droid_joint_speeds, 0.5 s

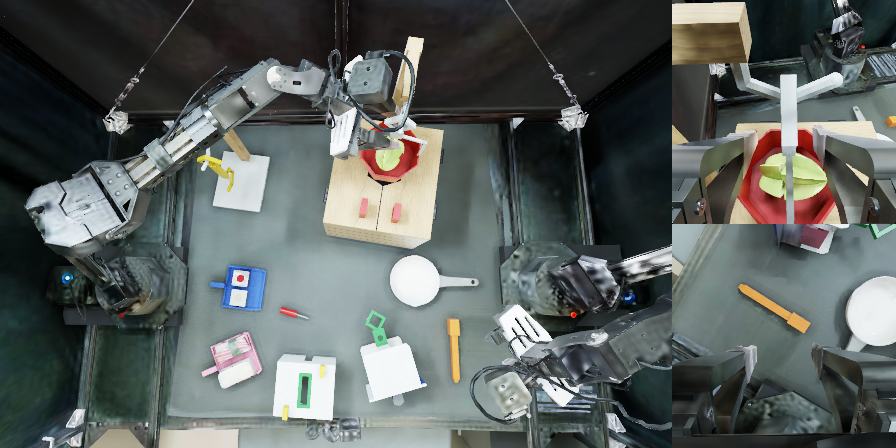R joints 30 -38 40 1 71 -1, -114 -280 212, -14 22 -97, 85 53 -1, 42. L joints 37 24 -29 -47 56 59, 253 -89 324, -14 -85 -51, -98 17 -2, 41. Camera -1 1 881, 17 2 -98, 0 -100 -2

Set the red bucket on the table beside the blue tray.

[0.00, 0.00, 0.00, 0.00, 0.00, 0.00, 0.32, 0.00, 0.02, 0.02, 0.02, 0.02, -0.02, 0.35]
